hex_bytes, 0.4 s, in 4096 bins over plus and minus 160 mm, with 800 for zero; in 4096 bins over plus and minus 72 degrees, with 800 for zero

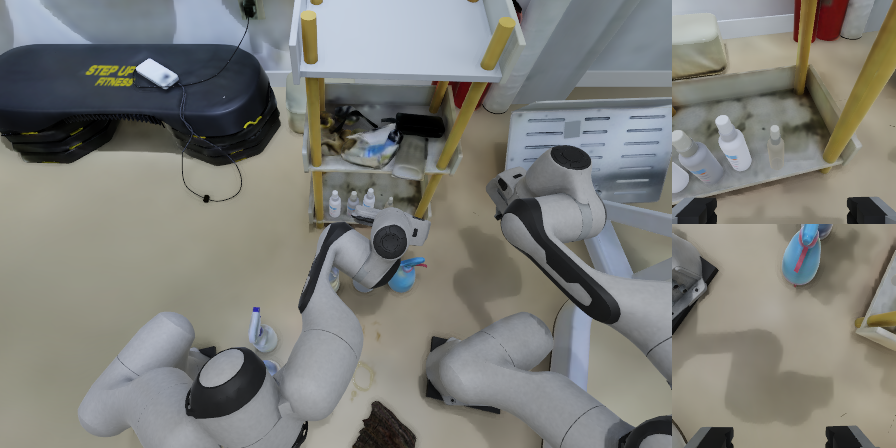R 440 814 414, 1 100 0, -38 0 93, 46. L 163 882 476, 17 76 62, 97 0 -25, 66. Camera 1148, 1 89 46, 100 -1 0

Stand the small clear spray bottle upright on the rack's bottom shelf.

8008008008008008006B17A98656598007FF808000
